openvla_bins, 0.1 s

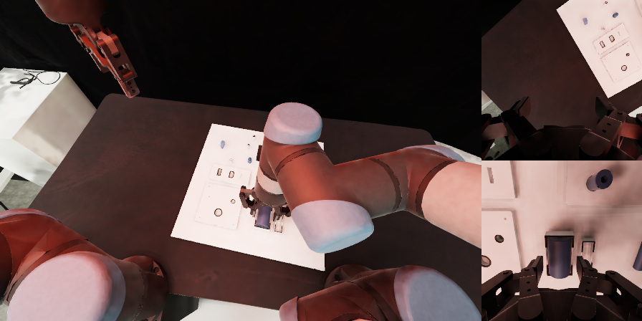R 61 131 505, -5 64 77, 98 18 -9, 45. L -219 -146 364, -3 50 86, 71 62 -33, 85. Camera 548, 2 -52 -85

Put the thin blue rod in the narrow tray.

129 125 124 128 128 128 131 128 128 128 128 128 128 255
